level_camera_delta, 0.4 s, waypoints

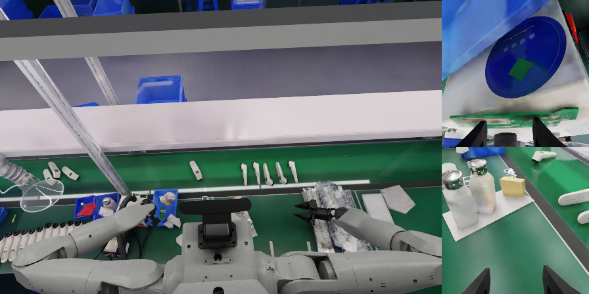R 355 1237 460, -88 37 29, 31 -1 95, 42. L -446 1277 489, -42 85 32, -66 -4 -75, 36. Camera 1400, -2 82 57, 100 2 0

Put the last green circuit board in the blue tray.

R500500500500500500501 L501503508498508499499
